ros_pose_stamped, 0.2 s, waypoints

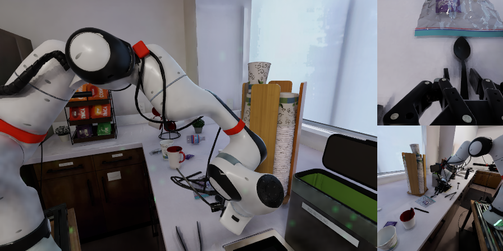R 571 -151 26, 27 69 -67, 93 -37 -1, 37. Camera 143 -574 512, 54 79 -27, 82 -58 -4
pose: {position: {x: 0.5707, y: -0.1512, z: 0.0265}, orientation: {x: -0.758, y: -0.511, z: -0.333, w: 0.231}}
gripper: {position: 0.0368}

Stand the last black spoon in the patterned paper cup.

pose: {position: {x: 0.5815, y: -0.1551, z: 0.0158}, orientation: {x: -0.759, y: -0.512, z: -0.333, w: 0.225}}
gripper: {position: 0.0329}
